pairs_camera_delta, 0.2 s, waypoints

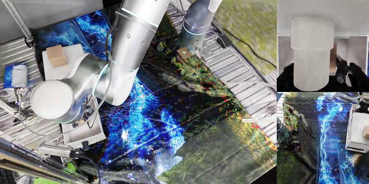R -253 110 881, -11 22 97, 95 -27 17, 57. Camera 895, 3 -45 -89

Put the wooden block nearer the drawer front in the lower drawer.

position x=+0 y=-3 z=-5 rotation rx=-0.3 ry=+0.1 rz=-0.1 grip=+38
